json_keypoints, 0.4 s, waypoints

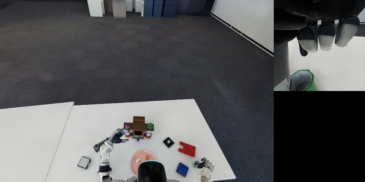R 187 -402 60, 25 21 -95, -63 78 0, 48, tips -16 -67 127, -16 -128 125, -1 -82 78, 13 -84 73, 29 -89 66. L 298 95 259, -9 -99 6, 89 -5 46, 47, tips 18 59 136, 17 120 134, 20 80 82, 32 83 74, 44 86 63. Camera -127 66 1125, 68 -3 -73, -1 -100 3
{"right": {"points": [156.7, -426.4, 173.1, 207.9, -428.0, 59.4, 165.2, -375.3, 59.7], "thumb": [-16.4, -66.6, 126.8], "index": [-15.8, -128.3, 125.0], "middle": [-1.3, -82.2, 77.7], "ring": [13.1, -84.3, 73.3], "little": [28.5, -88.5, 66.4]}, "left": {"points": [308.4, 214.4, 252.0, 327.6, 93.3, 274.1, 268.3, 96.8, 243.6], "thumb": [17.5, 59.4, 135.7], "index": [16.6, 120.0, 134.3], "middle": [19.5, 80.1, 82.4], "ring": [32.2, 82.6, 74.5], "little": [44.3, 85.5, 63.1]}}

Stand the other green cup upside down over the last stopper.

{"right": {"points": [154.2, -427.2, 172.8, 205.2, -431.7, 58.4, 159.9, -375.2, 59.0], "thumb": [-16.3, -66.8, 126.8], "index": [-15.7, -128.2, 125.0], "middle": [-1.3, -82.2, 77.8]}, "left": {"points": [308.4, 214.3, 251.9, 329.5, 93.1, 275.0, 266.2, 96.8, 242.5], "thumb": [17.6, 59.7, 135.6], "index": [16.8, 119.1, 134.2]}}
